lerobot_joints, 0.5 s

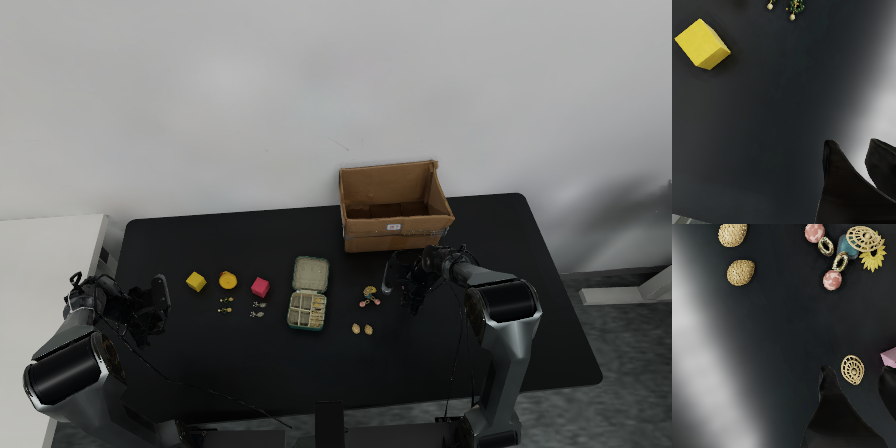R joints 7 113 -60 16 38 -79, 337 -220 58, 3 16 -99, 96 -29 -2, 34. L joints 31 100 -53 -17 52 110, 270 389 117, 7 -20 -98, -94 -34 1, 22. Camera -80 -5 1050, 55 -4 -83, -5 -100 1
{"right_j1.pos": 6.8, "right_j2.pos": 113.3, "right_j3.pos": -59.9, "right_j4.pos": 15.6, "right_j5.pos": 38.1, "right_j6.pos": -78.7, "right_grip.pos": 35, "left_j1.pos": 30.9, "left_j2.pos": 100.0, "left_j3.pos": -53.3, "left_j4.pos": -17.5, "left_j5.pos": 52.0, "left_j6.pos": 110.3, "left_grip.pos": 22}

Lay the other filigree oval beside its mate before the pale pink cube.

{"right_j1.pos": 16.3, "right_j2.pos": 111.6, "right_j3.pos": -62.1, "right_j4.pos": 2.1, "right_j5.pos": 36.4, "right_j6.pos": -34.1, "right_grip.pos": 35, "left_j1.pos": 30.9, "left_j2.pos": 100.0, "left_j3.pos": -53.3, "left_j4.pos": -17.5, "left_j5.pos": 52.0, "left_j6.pos": 110.3, "left_grip.pos": 22}
